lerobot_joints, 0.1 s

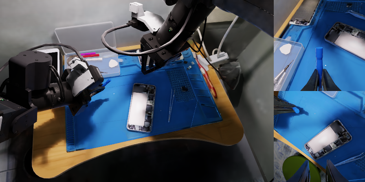R joints 31 112 106 -77 -22 -6, 305 -47 163, -10 38 -92, 61 -71 -36, 24. L joints -26 86 32 16 27 28, 299 83 74, 44 -71 -56, -88 -45 -12, 7. Camera 53 2 548, 44 -4 -90, -4 -100 3
{"right_j1.pos": 31.4, "right_j2.pos": 112.1, "right_j3.pos": 105.7, "right_j4.pos": -76.7, "right_j5.pos": -22.2, "right_j6.pos": -5.9, "right_grip.pos": 24, "left_j1.pos": -25.7, "left_j2.pos": 85.5, "left_j3.pos": 31.5, "left_j4.pos": 15.6, "left_j5.pos": 26.8, "left_j6.pos": 28.1, "left_grip.pos": 7}

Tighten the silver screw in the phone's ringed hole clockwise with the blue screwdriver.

{"right_j1.pos": 33.4, "right_j2.pos": 120.1, "right_j3.pos": 113.4, "right_j4.pos": -80.5, "right_j5.pos": -27.5, "right_j6.pos": -2.5, "right_grip.pos": 24, "left_j1.pos": -27.6, "left_j2.pos": 83.9, "left_j3.pos": 25.6, "left_j4.pos": 28.8, "left_j5.pos": 25.4, "left_j6.pos": 18.5, "left_grip.pos": 2}
